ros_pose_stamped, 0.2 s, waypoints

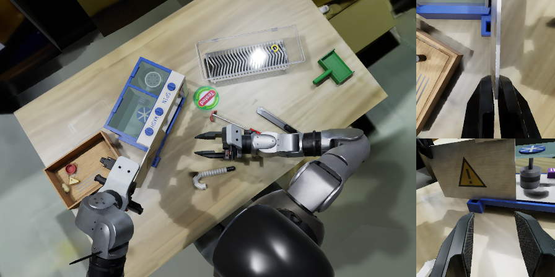R 234 -76 83, 76 64 -9, 63 -76 -16, 35. L 289 95 124, 10 -34 -93, -96 -28 0, 3. Camera 149 -13 835, 10 -12 -99, -76 -65 0
right_pose: {position: {x: 0.2337, y: -0.0762, z: 0.0826}, orientation: {x: -0.712, y: -0.198, z: -0.612, w: 0.281}}
right_gripper: {position: 0.0349}
left_pose: {position: {x: 0.2889, y: 0.0952, z: 0.1236}, orientation: {x: 0.787, y: -0.590, z: 0.145, w: 0.110}}
left_gripper: {position: 0.0029}

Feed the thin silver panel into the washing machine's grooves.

right_pose: {position: {x: 0.2337, y: -0.0762, z: 0.0826}, orientation: {x: -0.713, y: -0.198, z: -0.611, w: 0.281}}
right_gripper: {position: 0.0360}
left_pose: {position: {x: 0.2903, y: 0.0890, z: 0.1236}, orientation: {x: 0.785, y: -0.592, z: 0.145, w: 0.111}}
left_gripper: {position: 0.0000}
